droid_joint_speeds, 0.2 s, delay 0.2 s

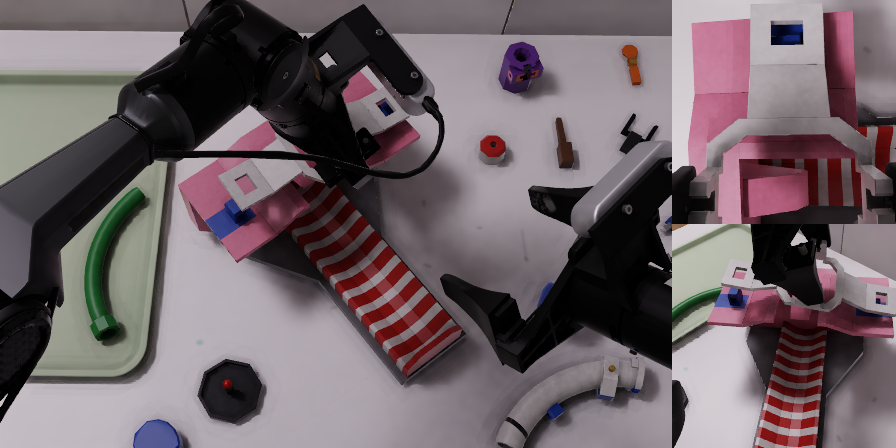R joints 20 59 -32 68 25 -79, 249 -122 250, 58 66 -48, 73 -68 -5, 100. L joints -36 116 -98 1 53 18, 401 19 174, 31 -21 -93, -79 -60 -13, 78. Camera -28 -8 864, 43 2 -90, 2 -100 -1

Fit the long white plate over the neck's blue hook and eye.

[0.00, 0.00, 0.00, 0.00, 0.00, 0.00, 0.00, 0.02, -0.02, 0.05, -0.01, -0.03, 0.03, 0.33]
